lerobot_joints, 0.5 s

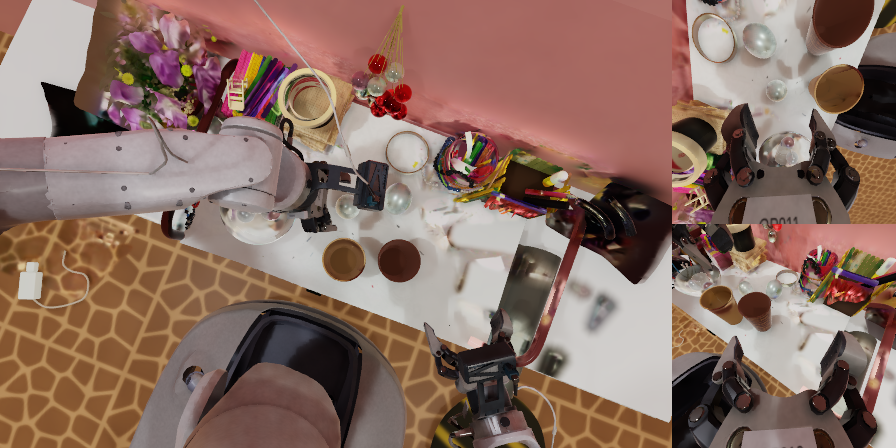R joints -130 -81 101 -122 -83 -38 16, 329 -165 137, 76 53 -37, 57 -82 0, 109. L joints 24 -51 8 -92 25 -17 -40, 415 87 120, 12 -42 -90, -96 -29 1, 75. Camera 313 41 855, 10 4 -99, 39 -92 0
{"right_j1.pos": -130.1, "right_j2.pos": -80.6, "right_j3.pos": 100.5, "right_j4.pos": -122.3, "right_j5.pos": -83.0, "right_j6.pos": -37.9, "right_j7.pos": 16.3, "right_grip.pos": 86, "left_j1.pos": 23.7, "left_j2.pos": -51.3, "left_j3.pos": 7.6, "left_j4.pos": -91.7, "left_j5.pos": 25.4, "left_j6.pos": -16.9, "left_j7.pos": -40.1, "left_grip.pos": 59}

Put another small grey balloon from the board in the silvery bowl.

{"right_j1.pos": -130.1, "right_j2.pos": -80.6, "right_j3.pos": 100.5, "right_j4.pos": -122.3, "right_j5.pos": -83.0, "right_j6.pos": -37.9, "right_j7.pos": 16.3, "right_grip.pos": 87, "left_j1.pos": 30.9, "left_j2.pos": -57.8, "left_j3.pos": 7.2, "left_j4.pos": -74.2, "left_j5.pos": 38.1, "left_j6.pos": -28.6, "left_j7.pos": -24.3, "left_grip.pos": 60}
